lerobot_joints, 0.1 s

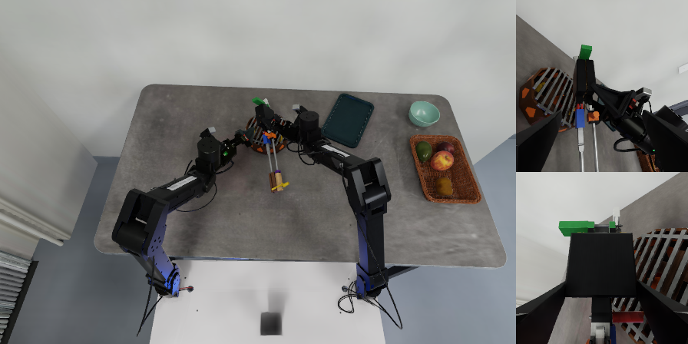R joints 20 125 88 19 -29 47, 555 -8 135, 62 71 -34, 24 -58 -78, 76. L joints -22 95 51 34 13 -53, 451 82 205, 81 -55 -19, -18 -56 81, 86. Camera -126 47 979, 49 -1 -87, 1 -100 2
{"right_j1.pos": 20.2, "right_j2.pos": 125.5, "right_j3.pos": 88.3, "right_j4.pos": 18.8, "right_j5.pos": -28.5, "right_j6.pos": 46.5, "right_grip.pos": 87, "left_j1.pos": -22.0, "left_j2.pos": 95.4, "left_j3.pos": 51.2, "left_j4.pos": 34.4, "left_j5.pos": 13.0, "left_j6.pos": -53.0, "left_grip.pos": 99}

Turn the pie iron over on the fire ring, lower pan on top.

{"right_j1.pos": 19.6, "right_j2.pos": 119.9, "right_j3.pos": 79.4, "right_j4.pos": 36.2, "right_j5.pos": -33.1, "right_j6.pos": 59.1, "right_grip.pos": 40, "left_j1.pos": -24.2, "left_j2.pos": 98.9, "left_j3.pos": 48.5, "left_j4.pos": 47.5, "left_j5.pos": 12.8, "left_j6.pos": -63.1, "left_grip.pos": 100}
